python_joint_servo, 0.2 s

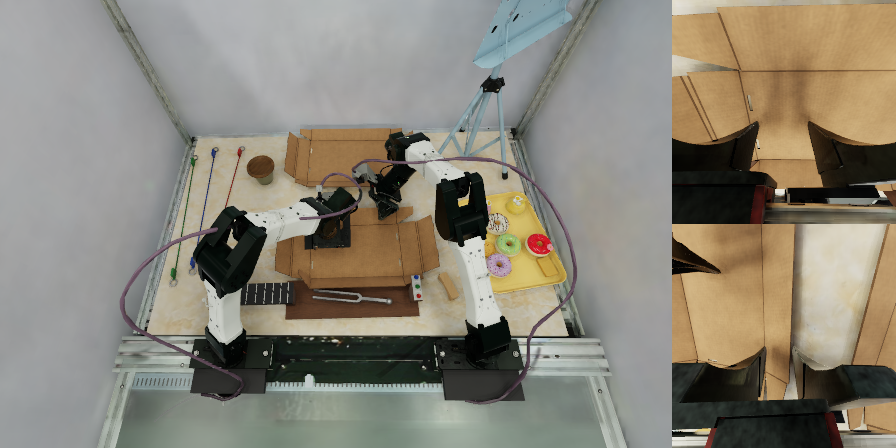R joints 18 143 124 -73 -38 -69, 415 -85 27, -23 58 -78, 96 2 -27, 40. L joints -42 111 72 -35 -15 -41, 304 68 20, 37 1 -93, 3 -100 0, 76. Camera -162 0 960, 50 4 -87, 1 -100 -4
right.servo_j([0.323, 2.488, 2.157, -1.277, -0.658, -1.211])
right.gripper.move(0.040)
left.servo_j([-0.730, 1.932, 1.250, -0.607, -0.265, -0.718])
left.gripper.move(0.076)

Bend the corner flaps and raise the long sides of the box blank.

right.servo_j([0.326, 2.454, 2.109, -1.265, -0.656, -1.208])
right.gripper.move(0.034)
left.servo_j([-0.731, 1.936, 1.239, -0.598, -0.264, -0.718])
